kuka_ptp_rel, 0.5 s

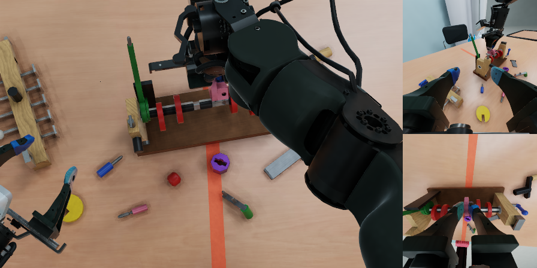R joints 60 -9 -67 20 64 -21 -60, 379 -9 94, 11 4 -99, 12 -99 -3, 7. L joints 17 -44 16 68 -13 -26 -49, 256 200 152, 79 -61 -10, -62 -78 -7, 59. Camera 40 25 918, 30 -2 -95, -6 -100 0

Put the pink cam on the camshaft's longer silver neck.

R: PTP_REL {A1 0.13, A2 0.00, A3 -0.86, A4 -0.22, A5 1.03, A6 0.03, A7 -0.13}
R: GRIP(0.0)
L: GRIP(59.9)
